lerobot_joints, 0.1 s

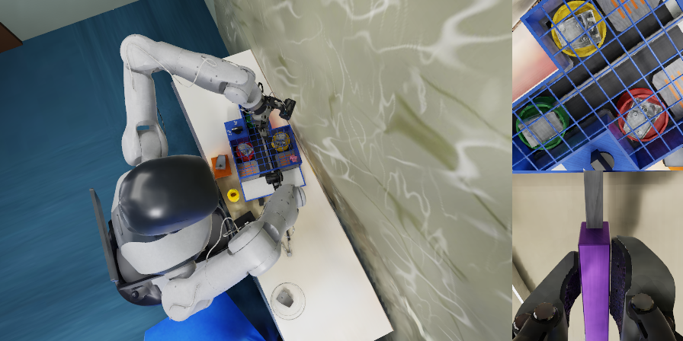R joints 47 -102 -69 -92 30 -27 20, 405 -39 56, 2 12 -99, 100 -7 1, 17. L joints 114 31 -130 -111 -25 -2 -52, 448 222 272, 39 -32 -86, -63 -78 1, 119. Camera 227 -186 1360, 9 23 -97, 94 -33 1
{"right_j1.pos": 47.4, "right_j2.pos": -101.9, "right_j3.pos": -69.5, "right_j4.pos": -91.8, "right_j5.pos": 30.1, "right_j6.pos": -27.3, "right_j7.pos": 20.4, "right_grip.pos": 14, "left_j1.pos": 114.3, "left_j2.pos": 30.7, "left_j3.pos": -129.7, "left_j4.pos": -110.8, "left_j5.pos": -25.4, "left_j6.pos": -1.9, "left_j7.pos": -51.6, "left_grip.pos": 99}

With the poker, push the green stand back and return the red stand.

{"right_j1.pos": 46.2, "right_j2.pos": -102.9, "right_j3.pos": -67.8, "right_j4.pos": -89.4, "right_j5.pos": 31.8, "right_j6.pos": -27.1, "right_j7.pos": 22.2, "right_grip.pos": 0, "left_j1.pos": 114.3, "left_j2.pos": 30.7, "left_j3.pos": -129.7, "left_j4.pos": -110.8, "left_j5.pos": -25.4, "left_j6.pos": -1.9, "left_j7.pos": -51.6, "left_grip.pos": 99}
